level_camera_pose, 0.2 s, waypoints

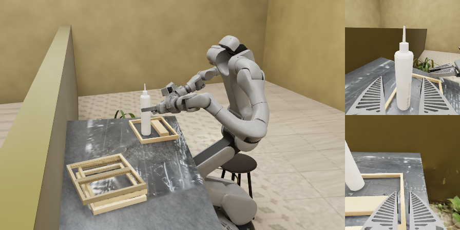R -116 715 2024, -83 50 -25, -29 0 96, 29. L -119 607 1772, -62 33 71, 75 1 66, 97. Camera 780, 0 34 94, 100 0 0
R471679756417550475471500596029 L470652693438533571575501566097

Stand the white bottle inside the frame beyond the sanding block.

R471679756417550475471500596031 L472650692438534571576500566099
